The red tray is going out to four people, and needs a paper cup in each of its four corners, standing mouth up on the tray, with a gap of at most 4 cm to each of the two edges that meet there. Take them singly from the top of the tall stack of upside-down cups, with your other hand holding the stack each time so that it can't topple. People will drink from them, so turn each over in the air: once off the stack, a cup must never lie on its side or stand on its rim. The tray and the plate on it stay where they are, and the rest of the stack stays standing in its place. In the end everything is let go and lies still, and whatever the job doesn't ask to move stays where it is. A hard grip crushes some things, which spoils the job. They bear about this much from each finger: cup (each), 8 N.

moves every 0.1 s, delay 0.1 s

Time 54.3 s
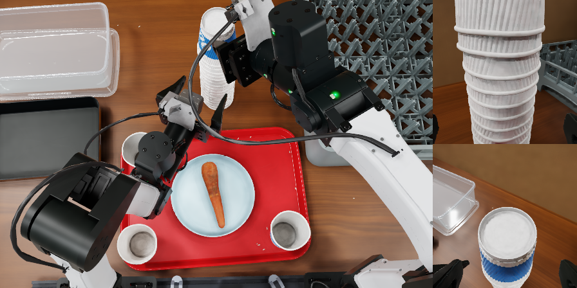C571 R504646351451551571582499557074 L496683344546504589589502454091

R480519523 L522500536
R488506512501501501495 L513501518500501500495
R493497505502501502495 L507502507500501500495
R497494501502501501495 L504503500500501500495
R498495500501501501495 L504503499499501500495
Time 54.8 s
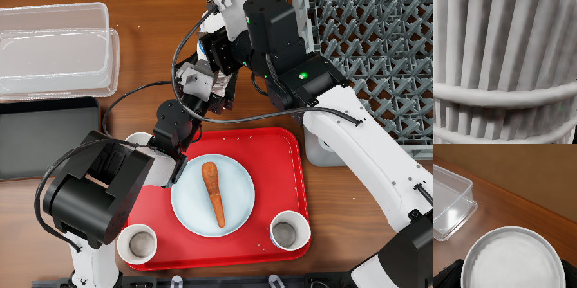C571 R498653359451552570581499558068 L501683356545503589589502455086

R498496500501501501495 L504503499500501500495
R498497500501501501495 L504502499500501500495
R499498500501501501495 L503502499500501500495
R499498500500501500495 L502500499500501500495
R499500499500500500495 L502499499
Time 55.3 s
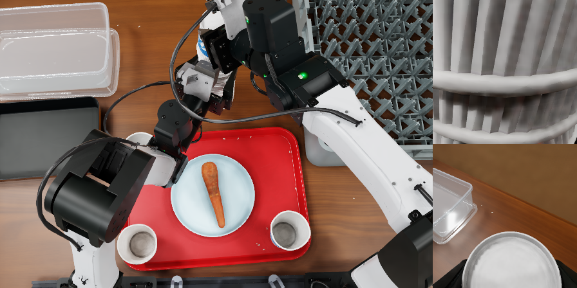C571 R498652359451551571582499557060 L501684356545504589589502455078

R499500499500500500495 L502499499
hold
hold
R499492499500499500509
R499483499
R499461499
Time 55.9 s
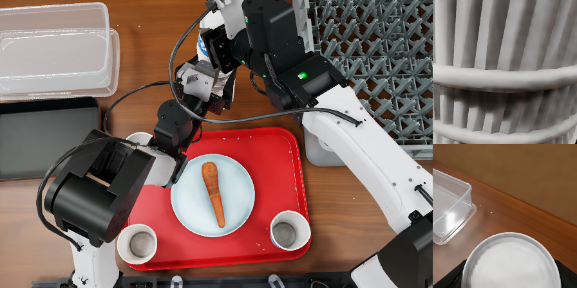C571 R498650359452551571582499557059 L501684356545504589589502455078

R499447500
R498441502
R498443503
R499466502500500503500
R500486501498501504500
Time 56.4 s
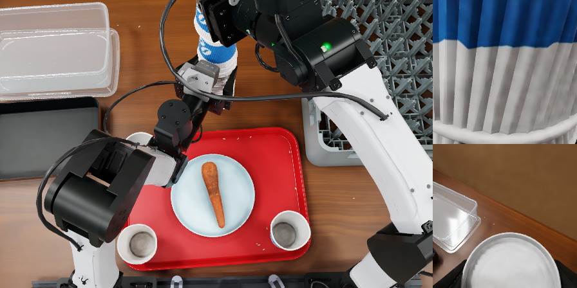C571 R498626358451549572582499557059 L501684356545504589589502455078

R504503494492503513500
R507506490488506522500
R513507480481509537500 L498499494500500500514
R520499470476512549500 L495500489500500500514
R525494465473515557500 L485499469500500499508
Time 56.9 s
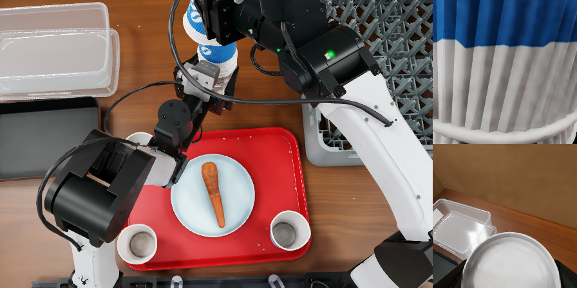C571 R498628356444544571583525550059 L501684356545504589589502455087

R524495463470515562500 L475498451
R522506464467514564500 L472483437495500491500
R522516466464513564500 L473469432492500483500
R522527470463513563500 L479450434487499470500
R522530473463513562500 L482442439482498461500
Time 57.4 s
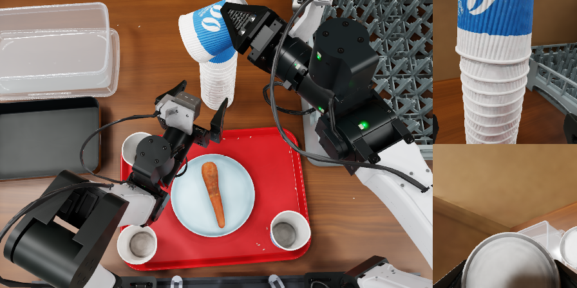C571 R508626342434511575534593516059 L494677332548507587587488453091

R519533480467512554500 L490435456480497453500
R517534487471511546500 L495433470479495449500
R512533493479509531500 L501437483476495448500
R510533497485507520500 L503429488476495447500
R509524499491505510500 L501431491479494450500
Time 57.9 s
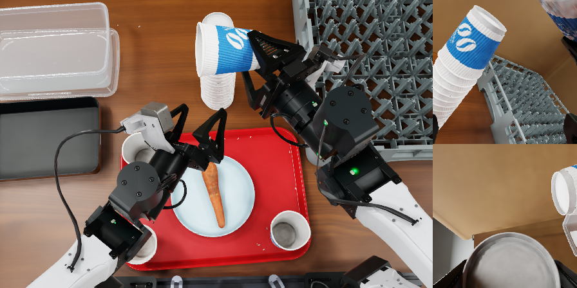C571 R512637337440500580480597485059 L495653318551506586564431467091

R507518499495504504500 L500439491481494454500
R506513499497503501500 L498460495486495467500
R505511498 L495475498491495477500
R505511498 L494488500495496487500
R505511498 L494493500498497493500
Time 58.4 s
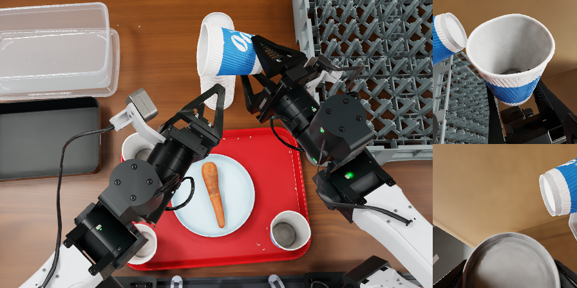C571 R513639337442500581475595482059 L497638315550501587532407483091

R505511498 L494494500499497496500
R505511498 L495494500500497498500
R504507499 L495494500501497498500
R503502499 L495494500501498499500
R503500499 L495495500
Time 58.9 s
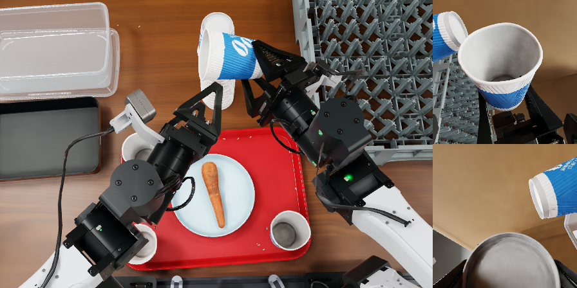C571 R513642336443502582476595481059 L496638315549501587530406485091

R502499500 L497496500
L498498501
L498500501
hold
hold
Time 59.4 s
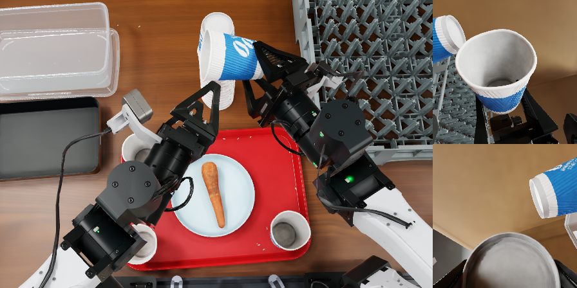C571 R514642336443502582476595481059 L495637315548501588529406485091

hold
hold
L505501509500500499500
L509502518
L518505536498500497500
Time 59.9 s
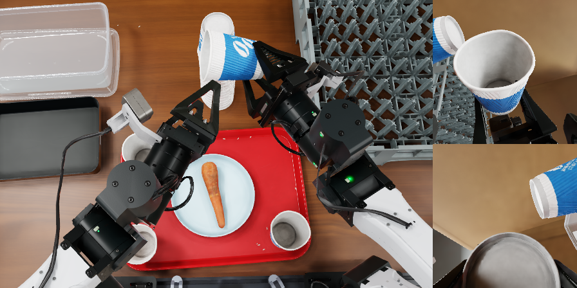C571 R514642336443502582476595482059 L496636317547499588528406484091

L525510548496501497500
L526511544496503497500
L522510534497504497500
L514505518498504497495
L508502508499503498495
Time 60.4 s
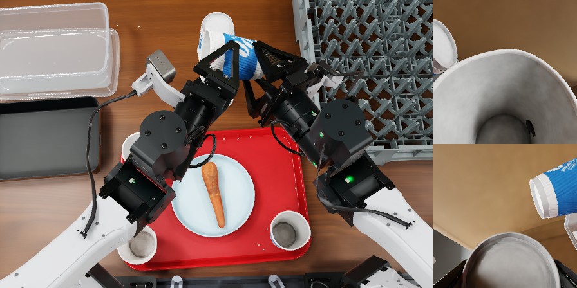C571 R514642336443502582476595482059 L503638333546501589526404487089

L505502503499502499495
L504503503499502499495
L504504503499502499495
L504506502499502500495
L503505502499501500495
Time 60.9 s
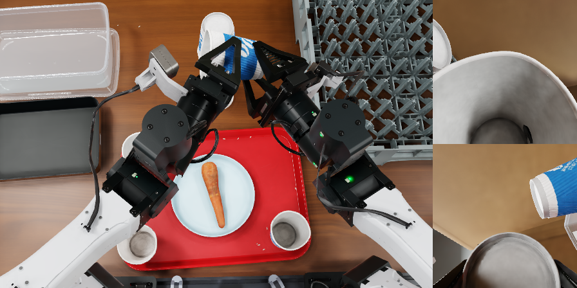C571 R514642336443502582476595482059 L504638333548500588524404487080

L501503501500501500495
L500502501500500500495
L500502500500500500495
L500503500500500501495
L500503500500500501495
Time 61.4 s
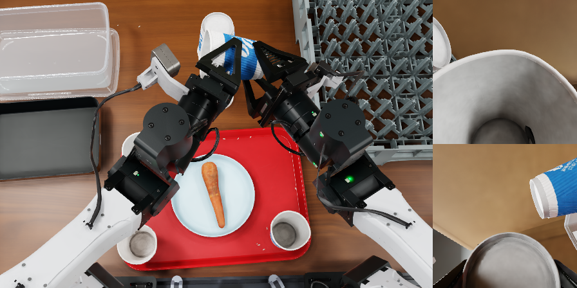C571 R514641336443502582476595482059 L505638334548500588524404487073

L500503500500500501495
L500503500
L500503500
R501500497500499500515 L497502499499500501509
R503500495500499500515 L493501499
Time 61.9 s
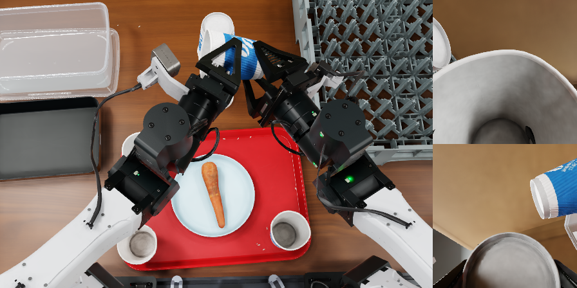C571 R514641336443501582476595482063 L505638334548500588524404487071

R508500487500499500508 L485500498500501502500
R513500479 L479499497501502504500
R518503475500500499500 L477511494506507513500
R519505475500500497500 L479526491510513523500
R519508482503500489500 L492553489513519536500
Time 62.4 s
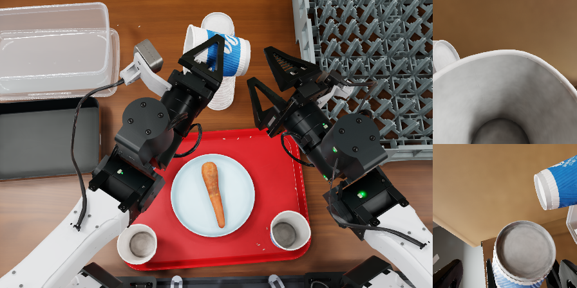C571 R519639329443500582476596483074 L495641336549502587532407484072

R518508488506500482500 L506568487517525545500
R518508495511500469500 L529578481519529551500
R519508499515499459500 L544587478520530555500
R522500501521498451500 L553588474521530555500
R523488502526497447500 L559585472524530555500
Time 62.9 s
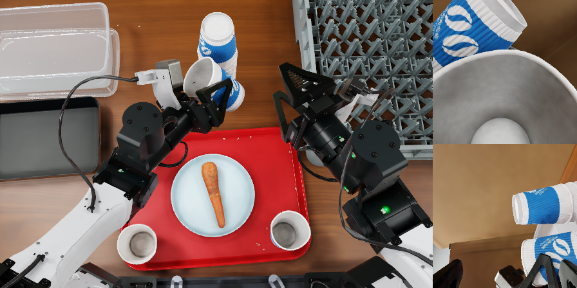C571 R527645327447514584508599489074 L502667333566520572565438457072

R523483501528496444500 L558581473524527551500
R524485502528497442500 L554578476523523547500
R525487503528497441500 L549560483520515534500
R527488503528498440500 L547541490517509523500
R529489504527500441500 L533525498513503512500
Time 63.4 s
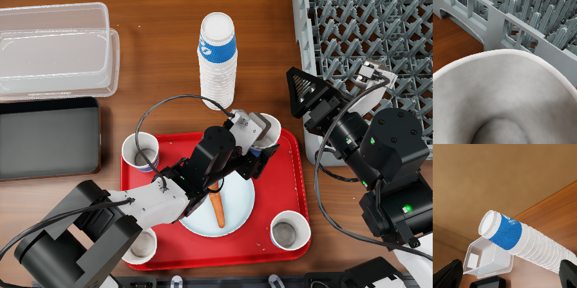C571 R536643329457523587574565519074 L530702320570549552563491423072

R529489504526501443500 L520519502509499507500
R526490504521502452500 L507514505505497504500
R522493503517502459500 L504509504504497503500
R516494502512502472500 L503501503503498501500
R512496501508502482500 L504499502503499501500
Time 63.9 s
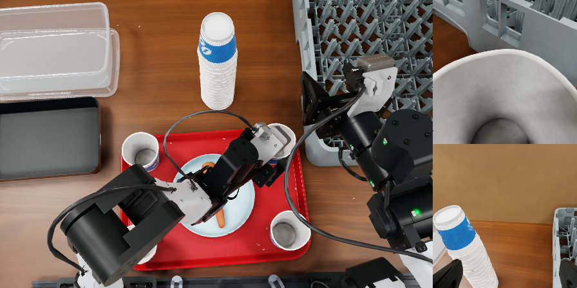C571 R543640330468521592595509531074 L534709320568549555564499423072

R509498500504502490500 L504497502
R507500499502502495500 L504498501
R506500499501502497500 L504498501
R506500499 L504498501
R506500499 L503498501
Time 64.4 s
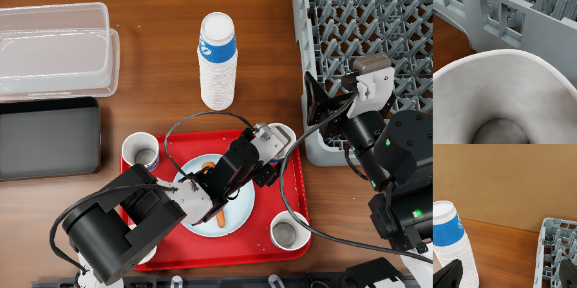C571 R544639330470520593595499531074 L535708320567549555564500423072

R504501499 L502498501
R502502499
R501503500
R501503500
R500503500
